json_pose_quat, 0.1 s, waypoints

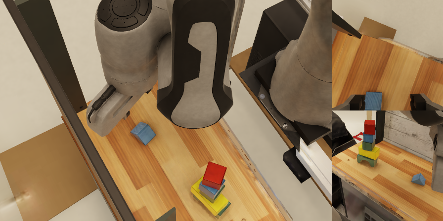R 293 -133 62, 0 -2 -100, -93 -37 1, 51. Camera 432 216 851, -20 -35 -91, -87 50 0
{"arm": {"position": [0.293, -0.133, 0.062], "rotation": [0.009, 0.828, -0.561, 0.006], "gripper": 0.051}}

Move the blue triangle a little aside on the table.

{"arm": {"position": [0.299, -0.079, 0.046], "rotation": [0.033, 0.868, -0.491, 0.063], "gripper": 0.058}}
